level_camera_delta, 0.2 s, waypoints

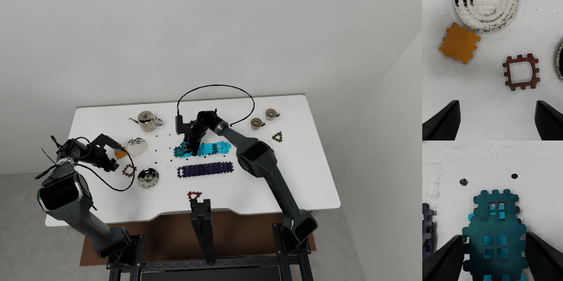R -131 965 558, -49 87 -4, -9 0 100, 52. L -435 920 462, 16 95 26, 83 1 -56, 67. Camera 1024, -2 86 52, 100 2 0

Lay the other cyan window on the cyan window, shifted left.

R499501499500499500489 L499500496499500501501
